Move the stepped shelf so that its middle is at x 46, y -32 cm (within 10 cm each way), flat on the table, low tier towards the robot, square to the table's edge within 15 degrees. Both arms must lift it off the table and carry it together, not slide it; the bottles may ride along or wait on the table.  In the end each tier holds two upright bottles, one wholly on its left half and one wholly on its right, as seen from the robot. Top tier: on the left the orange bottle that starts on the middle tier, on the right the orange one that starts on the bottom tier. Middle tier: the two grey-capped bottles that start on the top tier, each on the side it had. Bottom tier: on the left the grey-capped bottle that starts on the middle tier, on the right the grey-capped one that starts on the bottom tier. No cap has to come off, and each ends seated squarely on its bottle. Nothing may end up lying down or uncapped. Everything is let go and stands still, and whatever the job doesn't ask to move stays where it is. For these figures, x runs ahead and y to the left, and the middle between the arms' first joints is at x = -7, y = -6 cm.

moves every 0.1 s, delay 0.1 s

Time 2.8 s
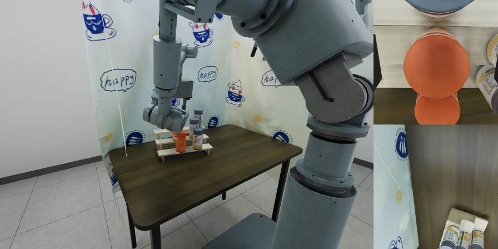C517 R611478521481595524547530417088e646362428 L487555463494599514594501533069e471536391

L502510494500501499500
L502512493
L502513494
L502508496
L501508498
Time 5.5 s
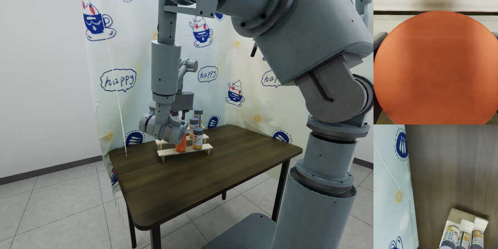C517 R611478521481595524547530417088e646362428 L488569460495599515595500533051e471542381

L499492499
L498491498
L498495499
hold
hold
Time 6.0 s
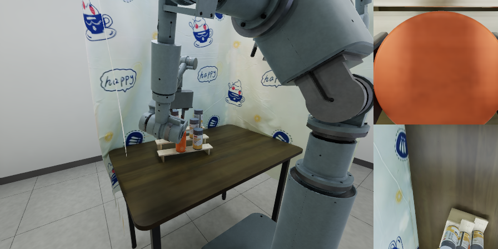C517 R611478521481595524547530417088e646362428 L488567459495599514595500532051e470541381

hold
L496496497
L493493494
L491492494
L490492494
L490493495
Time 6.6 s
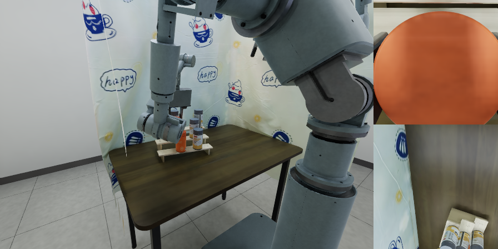C517 R611478521481595524547530417088e646362428 L485564457495599514595500532051e469541381

L490493495
L491492496
L491491497
L490490498
L490490499e502499503
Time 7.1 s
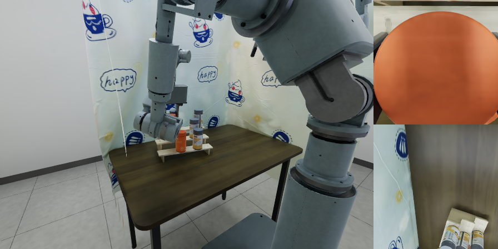C517 R611478521481595524547530417088e646362428 L480560454495599514595500532051e466540381

L490491501e504499505
L492491504
L491492505
L490493507
L489496508
